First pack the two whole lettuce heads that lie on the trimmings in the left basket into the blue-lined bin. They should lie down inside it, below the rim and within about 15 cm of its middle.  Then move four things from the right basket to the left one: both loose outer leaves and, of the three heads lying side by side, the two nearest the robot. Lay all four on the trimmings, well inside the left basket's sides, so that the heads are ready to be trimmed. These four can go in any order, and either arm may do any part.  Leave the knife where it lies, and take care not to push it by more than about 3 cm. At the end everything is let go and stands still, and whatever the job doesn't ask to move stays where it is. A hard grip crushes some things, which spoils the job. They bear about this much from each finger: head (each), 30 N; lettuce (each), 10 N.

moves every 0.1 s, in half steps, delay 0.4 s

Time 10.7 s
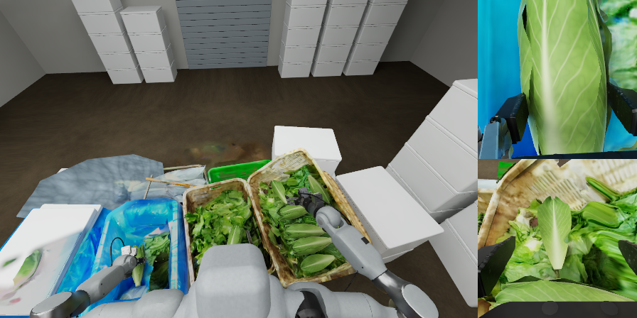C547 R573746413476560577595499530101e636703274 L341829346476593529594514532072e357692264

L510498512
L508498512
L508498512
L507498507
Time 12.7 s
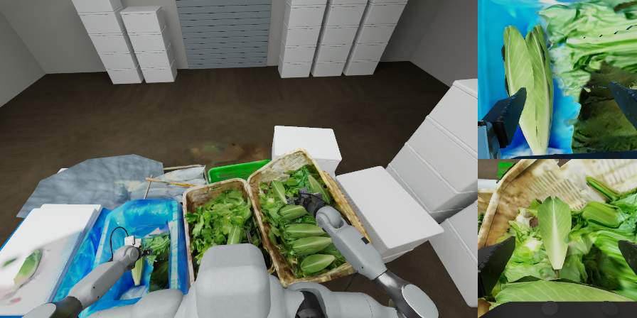C547 R573746413476560577595499530101e636703274 L359805351482593531596510525083e359682255

L549464499
L546464503500504502500
L554466505498508500500
L556470505498508498500
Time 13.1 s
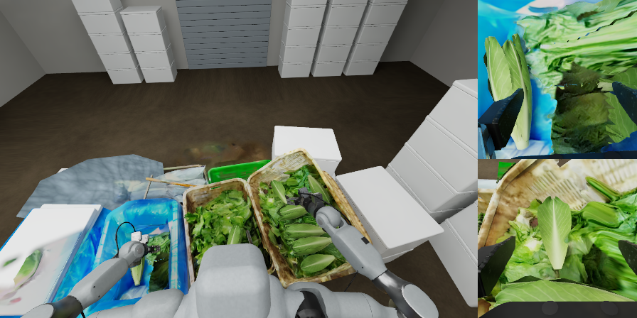C547 R573746413476560577595499530101e636703274 L371797352486594531598508520086e359680255

L557474509500506500500e497506518
L560480506498506500500e495512524
L560484504496508499500
L558490505498506500500
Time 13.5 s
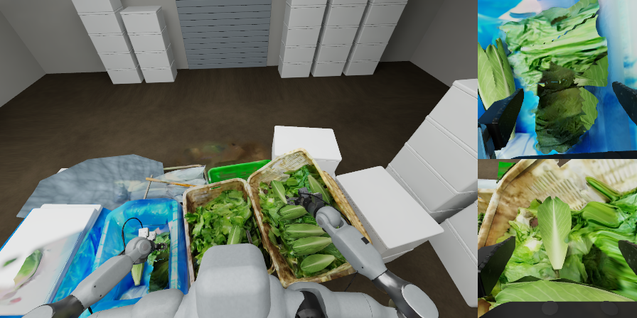C547 R573746413476560577595499530101e636703274 L383790354488594531598507516086e359681255

L564494508498506498500
L562498506498506498500
L560500508498506500500
L564504506498506500500
